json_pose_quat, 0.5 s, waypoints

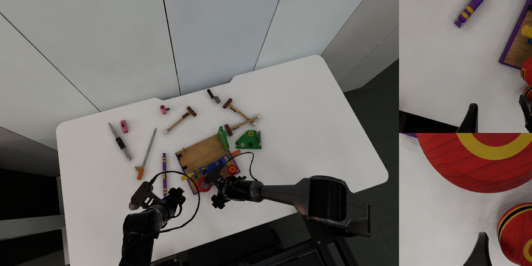R 196 8 33, -1 -3 -100, 43 -90 2, 73. L 219 201 189, 12 -23 -97, 50 -82 26, 64. Camera 197 119 916, 29 -10 -95, -33 -94 0
{"right": {"position": [0.196, 0.008, 0.033], "rotation": [0.011, 0.976, 0.218, -0.007], "gripper": 0.073}, "left": {"position": [0.219, 0.201, 0.189], "rotation": [0.127, 0.955, 0.267, 0.030], "gripper": 0.064}}

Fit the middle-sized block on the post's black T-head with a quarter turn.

{"right": {"position": [0.198, 0.010, 0.019], "rotation": [0.004, 0.975, 0.222, -0.001], "gripper": 0.072}, "left": {"rotation": [0.127, 0.955, 0.268, 0.029]}}
